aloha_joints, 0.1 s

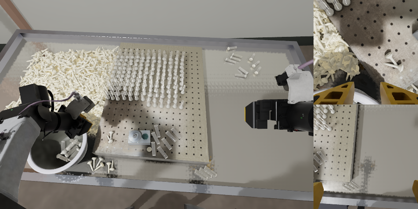R joints -14 76 98 -83 -6 -11, 273 -278 319, 49 0 -87, -1 -100 -1, 94. L joints 18 94 70 -51 26 57, 351 271 129, 36 -33 -87, -67 -74 0, 27. Camera 103 18 701, 47 -2 -88, -4 -100 0
[0.319, 1.636, 1.219, -0.887, 0.453, 0.996, 0.28, -0.239, 1.330, 1.704, -1.452, -0.113, -0.194, 1.00]

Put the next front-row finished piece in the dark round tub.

[0.194, 1.595, 1.186, -0.782, 0.471, 0.804, 0.28, -0.239, 1.330, 1.704, -1.452, -0.113, -0.194, 1.00]
